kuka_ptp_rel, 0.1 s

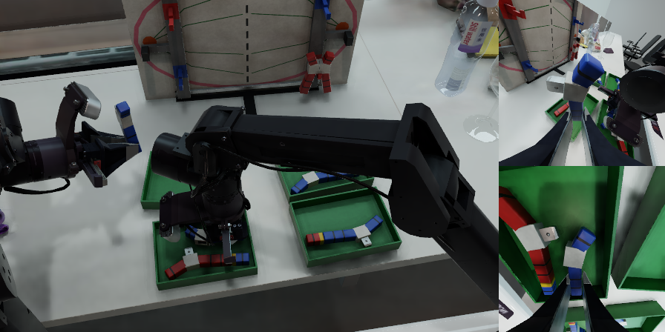R joints 59 137 119 -72 2 -27, 245 88 23, 0 -3 -100, 100 -6 1, 15. L joints 14 91 57 -32 70 53, 348 223 149, 35 -88 -32, -87 -43 23, 16. Camera -148 109 715, 60 -8 -79, -14 -99 0

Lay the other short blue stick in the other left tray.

R: GRIP(0.0)
L: GRIP(0.0)
